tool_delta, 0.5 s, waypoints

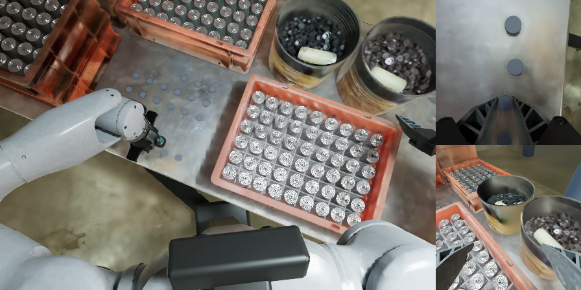R 402 525 185, -37 58 73, 89 1 45, 78. L -197 790 171, 9 100 -3, -36 0 -93, 17. Camera 803, 0 98 21, 100 0 0

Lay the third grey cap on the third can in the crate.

L515497463500500500493
